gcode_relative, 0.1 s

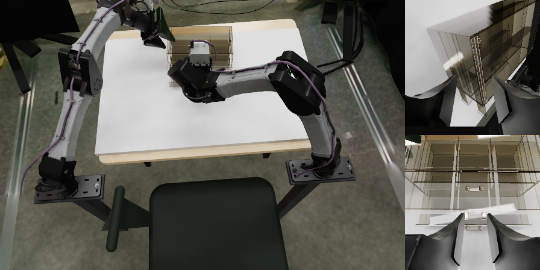R 357 -36 93, 93 -9 -37, -8 -100 2, 35. L 503 73 97, 16 -75 -65, -22 -67 71, 55. Camera -303 -6 921, 45 -2 -89, -7 -100 -1

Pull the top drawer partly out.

T1 G91 G1 X-0.9 Y0.0 Z0.2 A0.0 B0.0 C0.0 S24.2
T2 G91 G1 X0.0 Y0.0 Z0.0 A0.0 B0.0 C0.0 S54.3
